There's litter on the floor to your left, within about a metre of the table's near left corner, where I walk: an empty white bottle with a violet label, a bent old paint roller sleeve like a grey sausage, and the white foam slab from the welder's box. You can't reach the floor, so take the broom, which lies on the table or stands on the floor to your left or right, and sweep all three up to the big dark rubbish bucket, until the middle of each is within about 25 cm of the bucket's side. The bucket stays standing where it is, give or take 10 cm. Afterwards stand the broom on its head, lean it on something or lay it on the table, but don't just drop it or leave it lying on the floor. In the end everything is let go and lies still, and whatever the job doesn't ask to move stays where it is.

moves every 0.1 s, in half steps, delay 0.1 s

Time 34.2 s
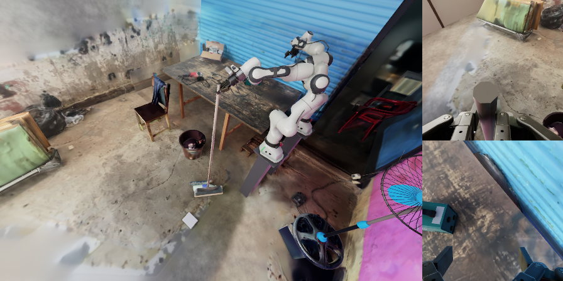C550 R758679749491587548598499519088e751627598 L525667514425563479486516598023e686622490

L436486628520486496490
L438482616520486498490
L439478608520486498490
L442474592520488498490
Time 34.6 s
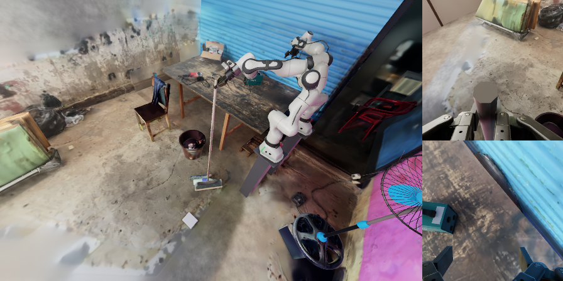C550 R758679749491587548598499519088e751627598 L521669535426564478485516598023e676621496

L444470578519488500490
L451466551519488500490
L456462530517488499490
L462460506516488501490
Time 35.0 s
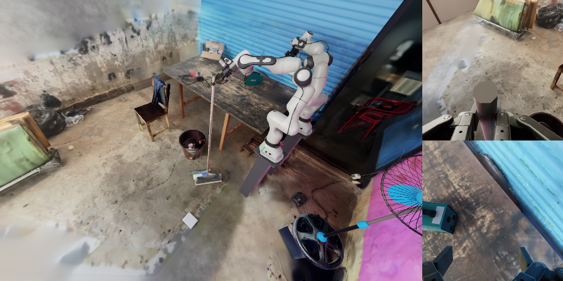C550 R758679749491587548598499519088e751627598 L517671550427565478484514598023e667620501

L466458493515490501490
L470458484514490503490
L473458480512490502490
L473460479512490502490
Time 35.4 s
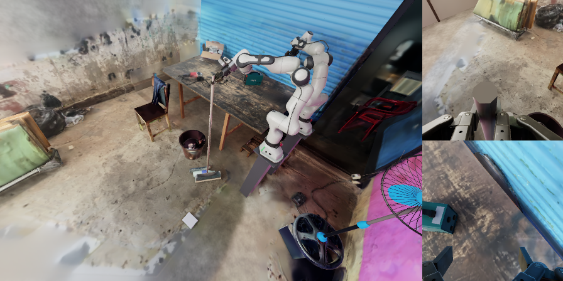C550 R758679749491587548598499519088e751627598 L516671552427565479483513598023e664620501

L473460479512490502490
L474462483510492501490
L480472489510496501490
L490484499508498501490
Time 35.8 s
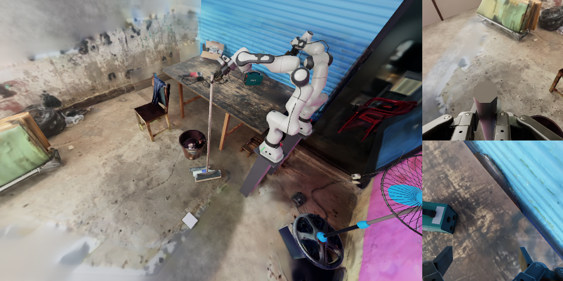C550 R758679749491587548598499519088e751627598 L513667549428565478480511597023e662620500

L501496504506500500490
L508504509
L509508509
L510508508
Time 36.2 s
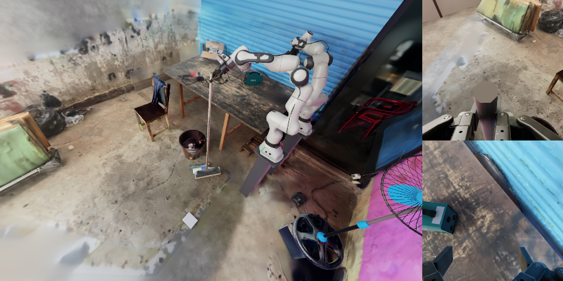C550 R758679749491587548598499519088e751627598 L512664549428566479478507597023e660618498

L507508504
L504508499
L501508496
L500508494
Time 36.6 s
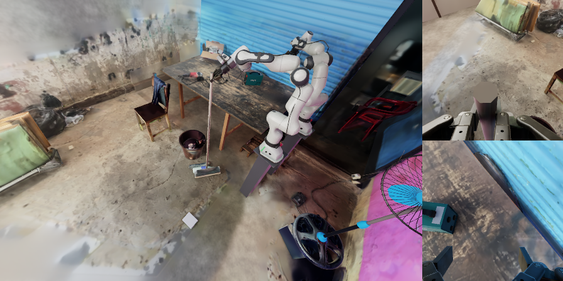C550 R758679749491587548598499519088e751627598 L513665550428566480479507598023e661618498

L500506494
L500504494
L501502496
hold
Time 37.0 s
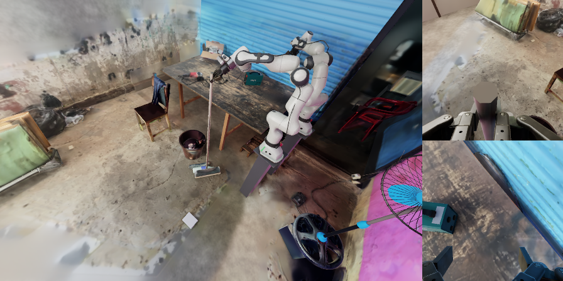C550 R758679749491587548598499519088e751627598 L513666550428566480479507598023e661618498

L501498498
L501496498
L501496498
L501496498
L501496498
L501496498
L501496498
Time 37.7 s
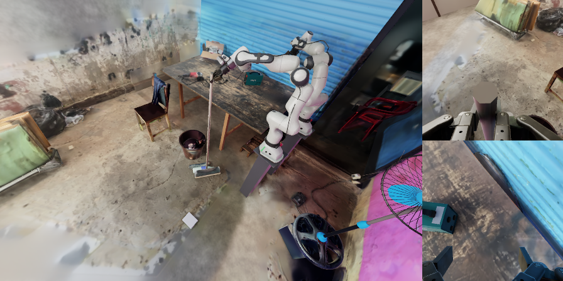C550 R758679749491587548598499519088e751627598 L513666550428566480480507598023e661618498

L501496498
L498496506
L496496513
L488498536
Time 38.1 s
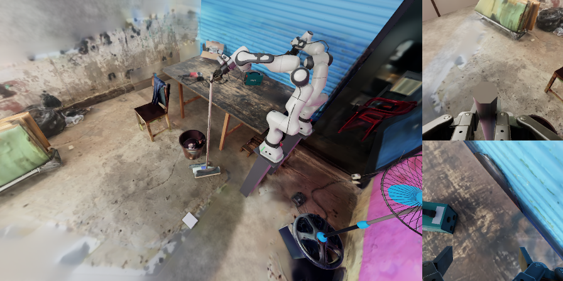C550 R758679749491587548598499519088e751627598 L513666550428566480480507598023e661619499

L481498557
L472496573
L467490580
L465486581503494503490
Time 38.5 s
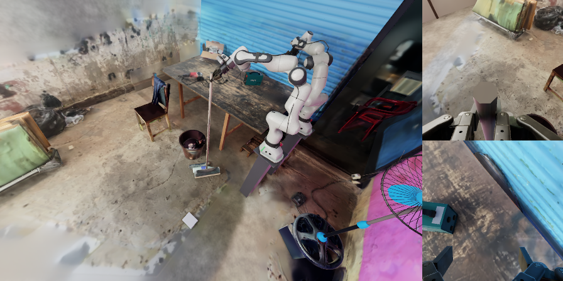C550 R758679749491587548598499519088e751627598 L512668557428566480482509598023e658620502

L465480581503494503490
L468476570505494504490
L472470558507494504490
L479466539507496504490
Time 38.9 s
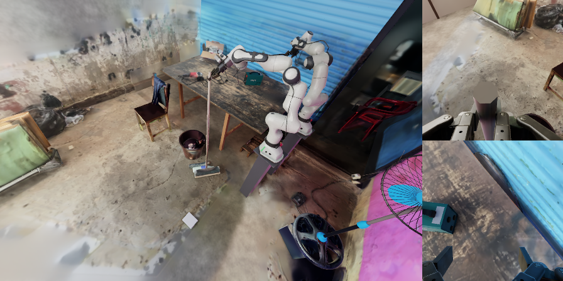C550 R758679749491587548598499519088e751627598 L509670567429566478481511597023e653625510

L481462525507498504490
L484458516508498503490
L486458510508498503490
L487458508508498503490
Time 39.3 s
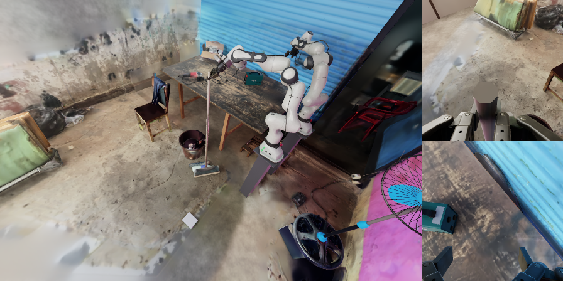C550 R758679749491587548598499519088e751627598 L508671570428566478480511597023e652627513

L486460510508498503490
L488462511508498503490
L492472510506500502490
L497484508
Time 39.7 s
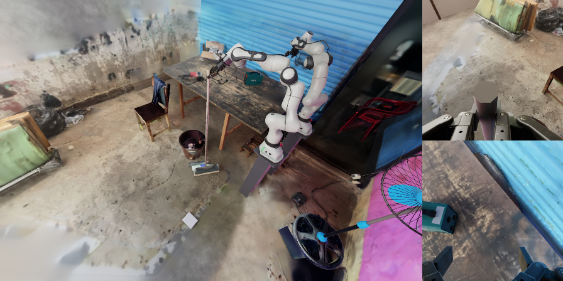C550 R758679749491587548598499519088e751627598 L507667570428565478479509597023e651627514

L503496503
L504504499
L505508497
L506508496
